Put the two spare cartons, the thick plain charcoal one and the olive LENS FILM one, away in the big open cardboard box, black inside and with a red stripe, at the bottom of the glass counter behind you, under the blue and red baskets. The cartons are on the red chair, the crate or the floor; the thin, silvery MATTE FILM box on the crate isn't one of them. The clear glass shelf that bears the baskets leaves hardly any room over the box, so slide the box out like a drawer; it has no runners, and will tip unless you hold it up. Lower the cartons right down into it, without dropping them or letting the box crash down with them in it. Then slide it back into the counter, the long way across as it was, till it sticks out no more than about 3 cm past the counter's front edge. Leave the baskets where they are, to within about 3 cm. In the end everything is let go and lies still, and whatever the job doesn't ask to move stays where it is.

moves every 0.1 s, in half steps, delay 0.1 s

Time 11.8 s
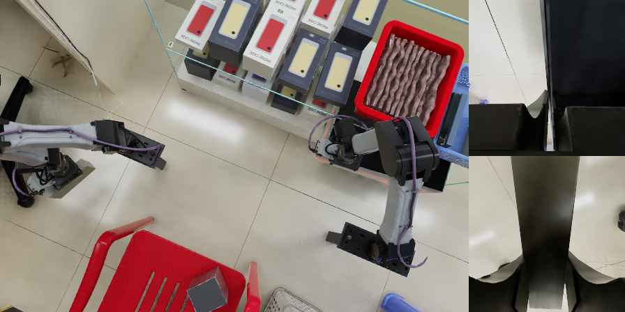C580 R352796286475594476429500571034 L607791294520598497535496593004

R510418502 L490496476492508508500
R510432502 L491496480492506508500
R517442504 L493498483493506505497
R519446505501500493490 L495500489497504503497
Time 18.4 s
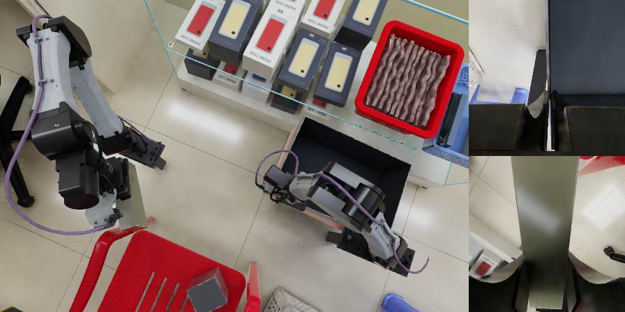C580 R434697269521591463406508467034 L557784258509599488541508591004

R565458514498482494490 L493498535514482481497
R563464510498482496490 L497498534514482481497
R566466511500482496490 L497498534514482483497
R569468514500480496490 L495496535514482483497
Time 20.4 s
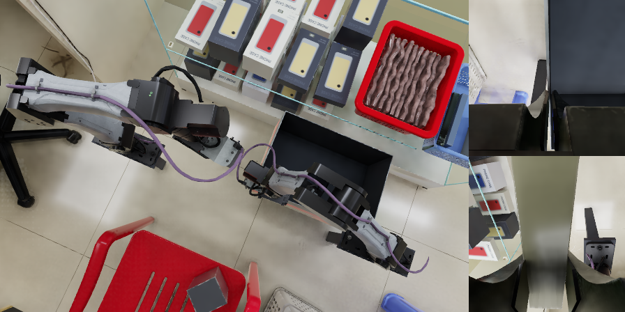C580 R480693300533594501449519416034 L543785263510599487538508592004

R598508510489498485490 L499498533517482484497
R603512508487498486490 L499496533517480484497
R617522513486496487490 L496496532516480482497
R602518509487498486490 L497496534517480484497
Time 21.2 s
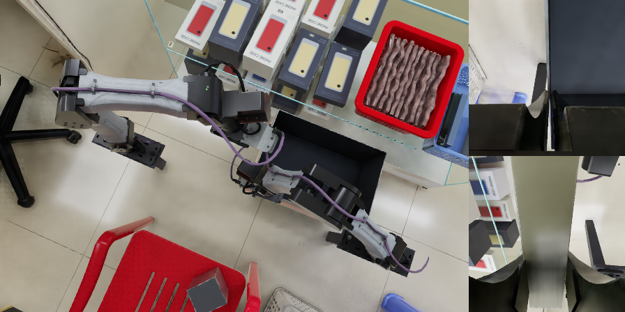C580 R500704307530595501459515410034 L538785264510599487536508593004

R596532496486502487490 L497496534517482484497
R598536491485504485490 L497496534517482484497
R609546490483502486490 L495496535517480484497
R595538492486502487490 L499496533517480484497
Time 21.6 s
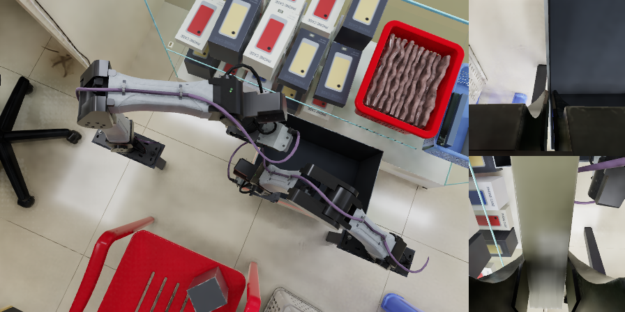C580 R509712308529596499459512409034 L536785265511599487536508593004

R591542489486502487490 L504496531517482484497
R592544487483502486490 L508496529516482482497
R600556484483502486490 L511496530516482482497
R587548485484500487490 L511496530517482484497
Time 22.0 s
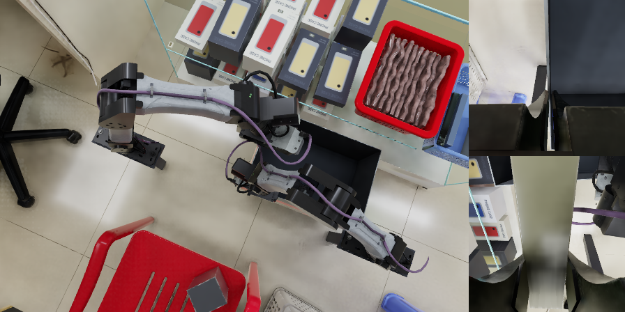C580 R517720307529596497459509409034 L535785266511599487535508593004

R582552483485500489490 L511496530518482486497
R582552478484500487490 L511496530518482486497
R589564475482500488490 L514498533518486486497
R577554476485502489490 L518498532517490488497
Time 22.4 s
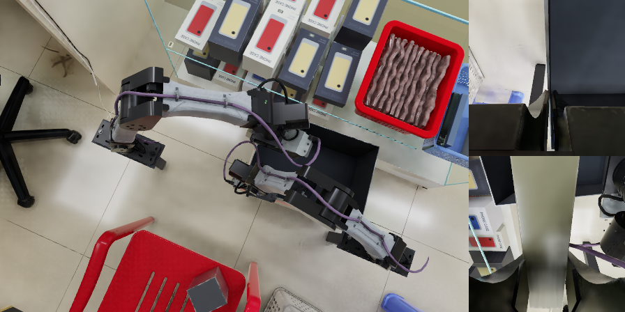C580 R524730306528596495460507409034 L534785266513598488532507595004

R572560476485502489490 L518498527515494489497
R570562475485502489490 L516498522512496493497
R576574470483500490490 L513498516508498494497
R568562471485502491490 L511498515508498494497
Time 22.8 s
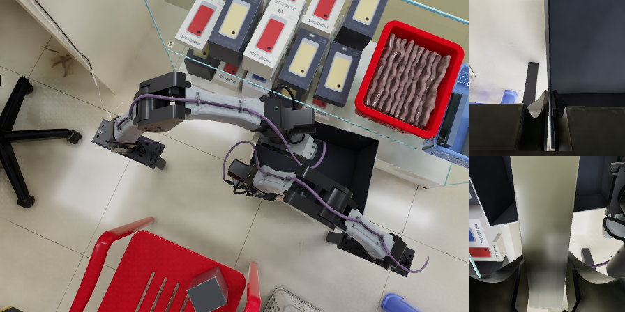C580 R529740305526596493461504408034 L535785267516598491529504596004

R557568471485502491490 L510498513507498495497
R551572472486502488490 L510498513507498495497
R552584474486502488490 L510498513507498495497
R542572476487502490490 L509498511507498495497
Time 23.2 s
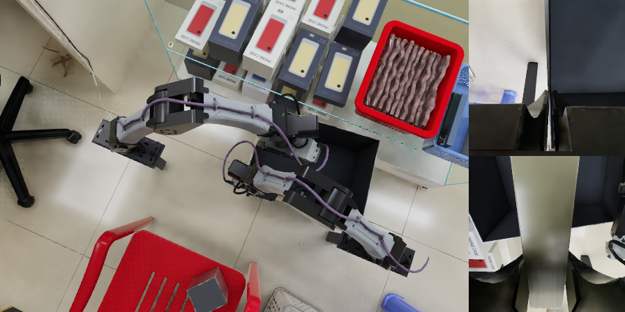C580 R533750304526596492461503408034 L535785267516598492529503596004

R532580478488504492490 L507498512507498495497
R526586478488504492490 L507498512507498497497
R523602477488504492490 L507498510507498497497
R515616478488504497490 L507500510505498496497
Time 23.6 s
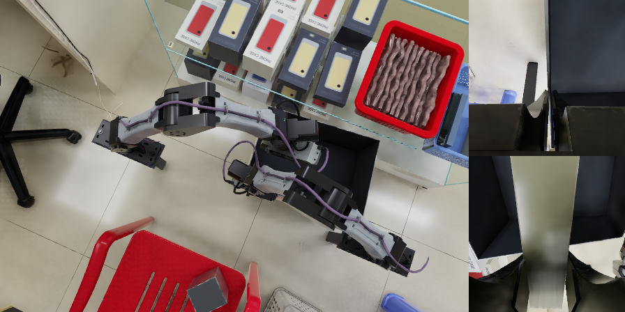C580 R536759304528596492462504408034 L535785268516598492529503596004

R513620479488504497490 L507500510505498496497
R517614478489504494490 L507500510506498498497
R519610479488504492490 L506500508505496496497
R519610479488504492490 L506500508505496496497
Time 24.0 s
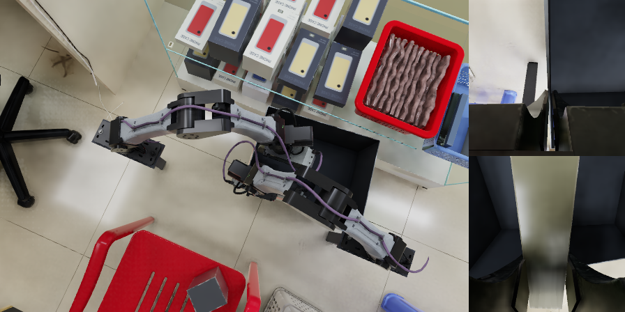C580 R535775304527596492462503408034 L535785268516598492529503596004

R517604480488504492490 L506500508506496498497
R517580480488504492490 L507498510506498498497
R522566480487504490490 L507498510506498498497
R528554479489504489490 L506500508505498496497
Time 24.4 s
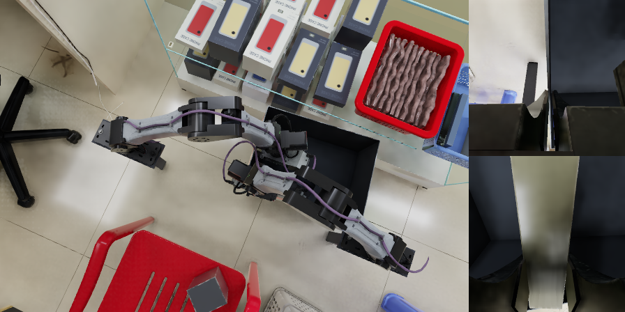C580 R533788304525596492462502408034 L535785268516598492529503596004

R528554479489504489490 L506500508505496496497
R526554480488504492490 L506500508506496498497
R524548479488504492490 L506498508506498498497
R524542481488504492490 L506498508505498496497
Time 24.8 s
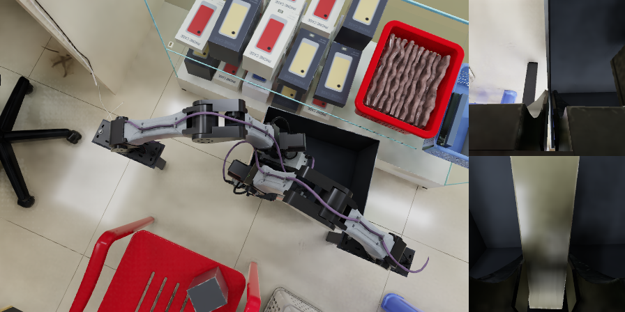C580 R534794304526596492461503408034 L535785268516598492529503596004

R524538479487504490490 L506498508506498498497
R524536479488504492490 L506500508506498498497
R522538480488504492490 L506500508506498498497
R522538480488504492490 L506498508506498498497
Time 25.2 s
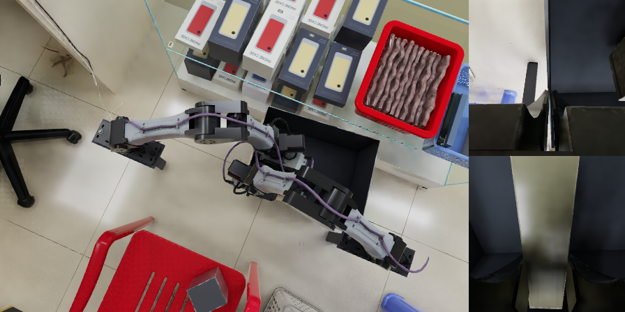C580 R534797304526596492461503408034 L535785268516598492529503596004

R520532481488504492490 L506500508506498498497
R518526481488504492490 L506500508505498496497
R520522481488504492490 L506498508506498498497
R520520481488504492490 L506498508506498498497
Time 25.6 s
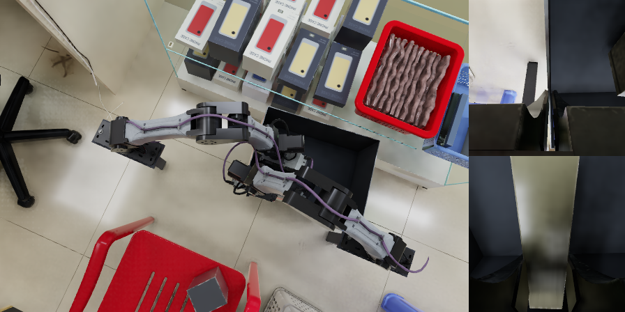C580 R534799304527596492461503408034 L535785267516598492529503596004

R517522480489504494490 L506498508506498498497
R517522480489504494490 L505498511506498498497
R513518484490502496490 L504498514506498498497
R508510488492502497490 L504498514506498498497
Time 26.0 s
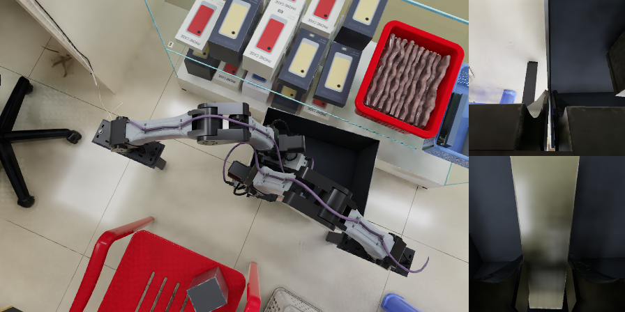C580 R536801302528595489461501408034 L535785267517598492529503596004

R506502493 L503498512506498498497
R507498497 L503498512506498498497
R506498499 L503498512506498498497
L503498512506498498497
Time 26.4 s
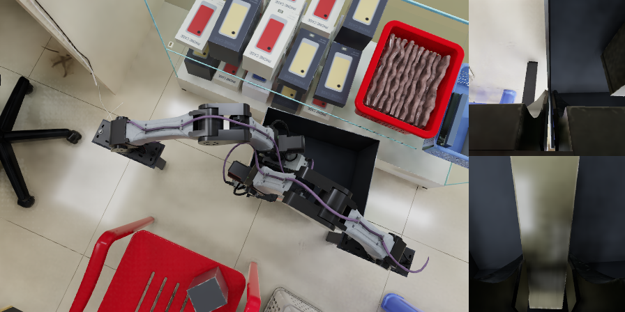C580 R537801301529595486460499408034 L535785267517598492529503596004

L503498512506498498497
R494504502 L503498512506498498497
R494502502 L503498512506498498497
R494502502 L503498512506498498497
R496502502 L505498511506498498497
R496502502 L503498512506498498497
R496502502 L503498512506498498497
R496502502 L503498512506498498497
R493510494 L503498512506498498497
R492518486 L503498512506498498497
R492518486 L505498511506498498497
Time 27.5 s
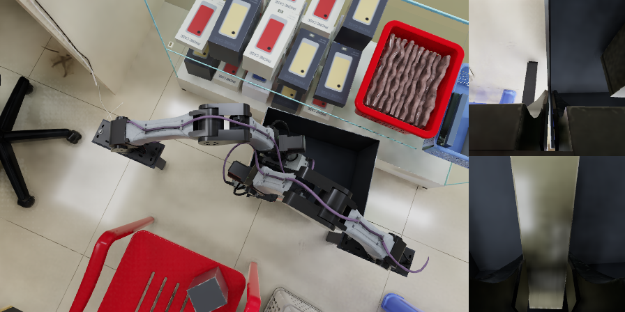C580 R537802301530594486460499408034 L535785267517598492528503596004

R495512489 L503498512506500498497
R495510493503500501516 L502498514507500497497
R494510496503500501516 L502498514508500499497
R494510496503500501515 L502498514508500499497
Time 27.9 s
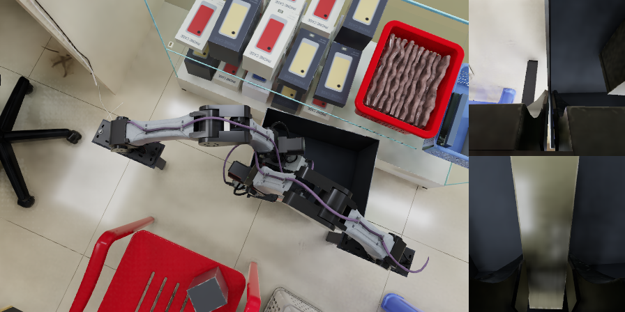C580 R537802300530594486460499408041 L535785266517598491528504596004

R495508498 L502498514508500499497
R492508501 L502498514508500499497
R493506503 L502500514508500499497
R495502504 L502498514508500499497
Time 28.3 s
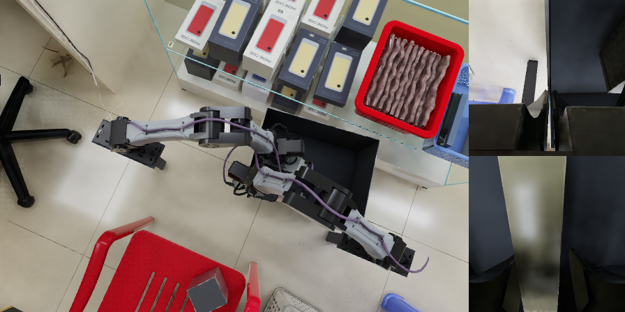C580 R537803299530594485460499408049 L535785267517598491528504596004

R496472506 L502498514508500499497
R496444506 L502498514508500499497
R496414506 L502498514507500497497
R505384507 L502498514508500499497
R518358506 L502498514508500499497
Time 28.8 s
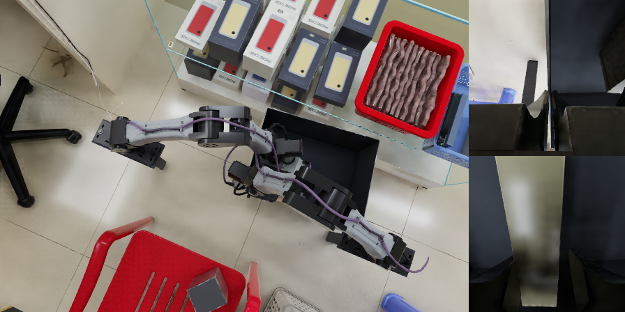C580 R534801299528595486460499408049 L535785267517598491528504596004

R515384504 L502498514508500499497
R502392506 L502498514508500499497
R486400508 L502498514508500499497
R478392509499500509500 L502498514508500499497
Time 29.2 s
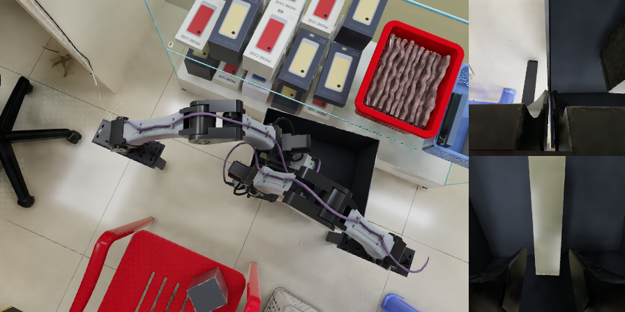C580 R539787299533594486460501408049 L535785267517598491528504596004

R484402509 L502498514508500499497
R481396517494498502500 L502498514507500497497
R473394524491496504500 L502498514507500497497
R464388533488494507500 L502498514508500499497
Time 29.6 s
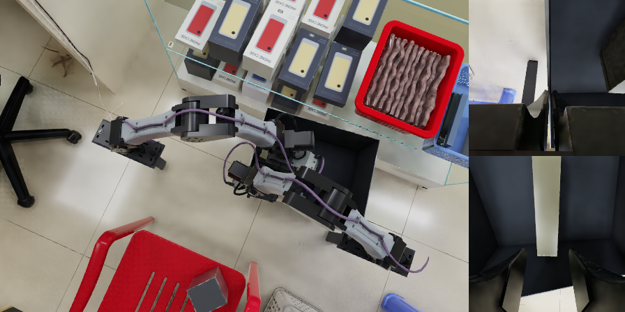C580 R539777299532594486460500408049 L535785267517598491528504596004

R471404530487494505500 L502498514507500497497
R464404528486494504500 L501498513507500497497
R452404525484496504500 L502498514507500497497
R442398527483496507500 L501498513507500497497
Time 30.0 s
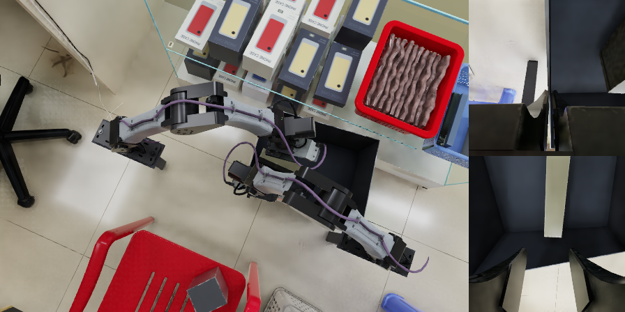C580 R536765305532594485465497407049 L535785267517598491528504596004

R457410523486496504500 L501498513507500497497
R456406519486496504506 L502498514511500495497
R444408515487496505506 L502498514513500495497
R431402516486494508500 L502498514515500494497
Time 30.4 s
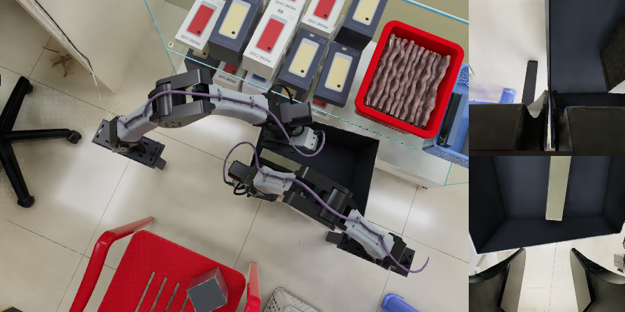C580 R532755309532593483469494405053 L535785267517598491528504596004

R441414514489494505500 L502496514515500494497
R440410508490494502500 L502496514517500493497
R433410500489494505500 L502496514518500492497
R423404498490492507500 L503496516520500491497
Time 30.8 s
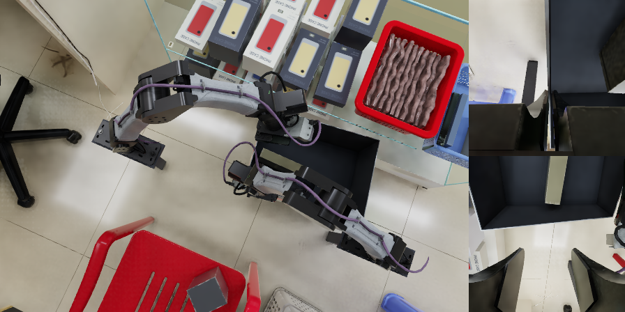C580 R527745312532593483472492404055 L535785267517598491528504596004

R436418499489492505500 L503496516520500491497
R435418491491490504506 L505494517522498491497
R427420481492488506506 L505494517524498490496
R417414473492486508500 L505494517524498490496
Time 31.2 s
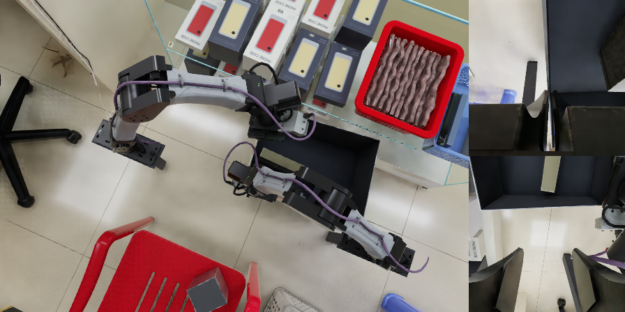C580 R522736312533593483475492404057 L535785267517598493529502596005

R433424476493490505500 L505494517522496491496
R436428467495490504500 L505494517520496491495
R431434456496490506500 L504494516518496492494
R421430447497488508500 L504494516517496493494
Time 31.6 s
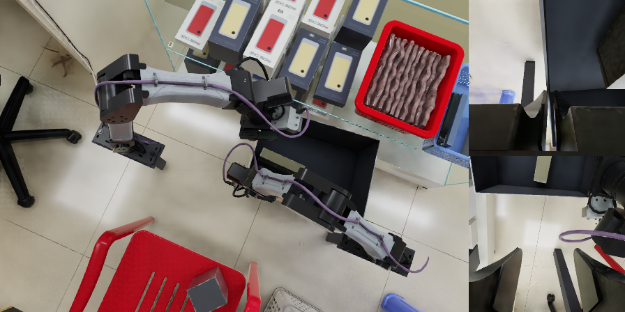C580 R514725309534593483481489402061 L535785267519598496530498596007

R433438461498488505500 L505494517517496493494
R435440460500486504505 L508494518515496494494
R433448455501484506505 L508494518513496495494
R425446441501484506500 L509494520513496495494
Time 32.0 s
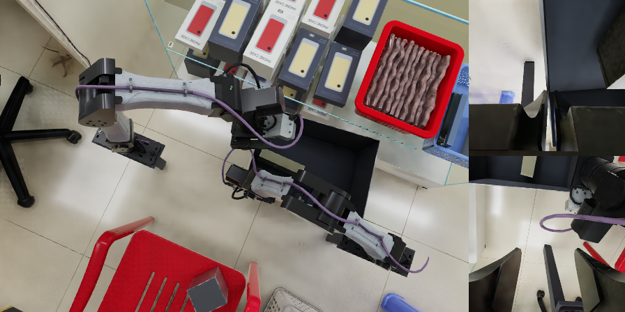C580 R509717301535592484486488402064 L535785267519598497529497596007

R435454456500486504500 L509494520513496495494
R438456457500484504500 L509494520512498493494
R440460452500482504500 L509494520512498493494
R435460441501482506500 L509494520513498495494
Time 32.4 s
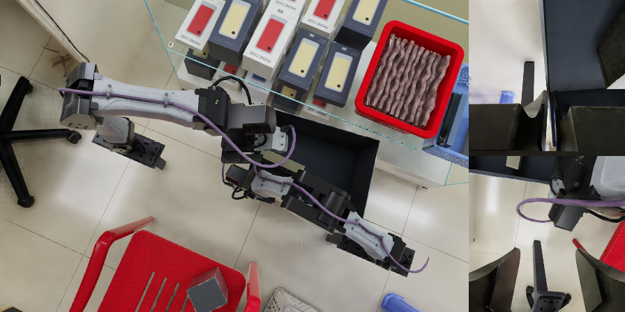C580 R503711291535592485490487401065 L535785267519598497529497596007

R444466454500486504500 L509494520513498495494
R447468457500482504505 L509494520512498493494
R451470451500480504505 L509496520512498493494
R452468438500480504500 L509496520513498495494
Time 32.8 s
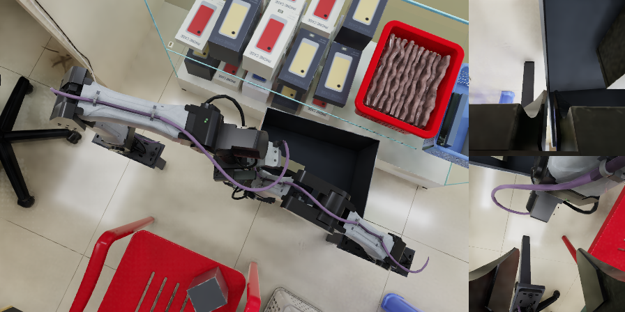C580 R498708280534593485495486401068 L535785267519598498529497596007

R458468453499484503500 L509496520513498495494
R466464456498482501500 L509494520512498493494
R473462451499480498500 L509496520512498493494
R473462436499482498500 L509496520512498493494
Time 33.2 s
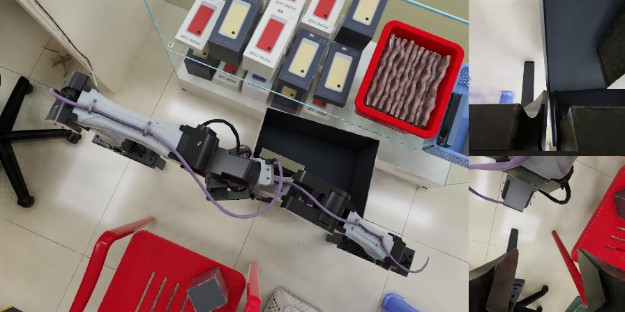C580 R493708269531594487500486401070 L535785267519598498529497596007

R474470450500486500500 L509494520512498493494
R479482455501484502505 L509494520513498495494
R477490451502482504505 L509496520512498493494
R476488439502482504500 L509496520512498493494
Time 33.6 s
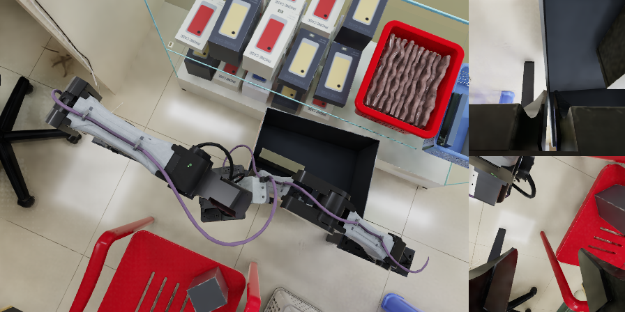C580 R491705257533593486504484401073 L535785267520598498529496596007

R480486452501486502500 L509496520513496495494
R483486455501482502500 L510496519512496493494
R484490452503480501500 L510496519512496493494
R482490438503482501500 L510496519512496493494
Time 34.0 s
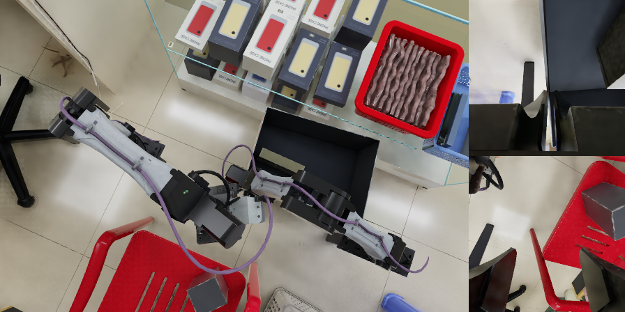C580 R488705246532594487508483402074 L535785267520598498529496596007

R480492454503486501500 L510496519510498493494
R484492457502484499500 L501500502503506501500
R486494456504482498500 L494506481491514508500
R487494440504480498500 L492506477491516508500
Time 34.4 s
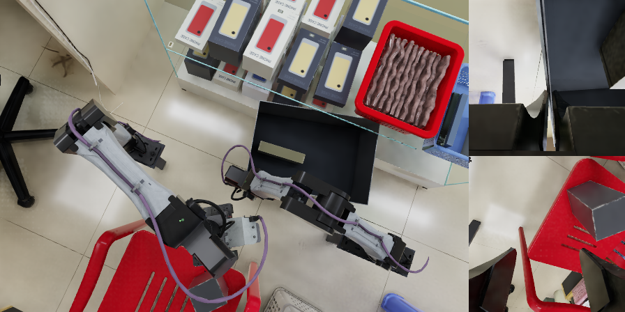C580 R486706234532594487513482402074 L537784272525596510520485597005

R486496456504486498500 L492506477491514508496
R489498459504484498507 L492506477490512507496
R491500458504482498507 L494506481490510507496
R495502441503480497500 L496504484492506506496
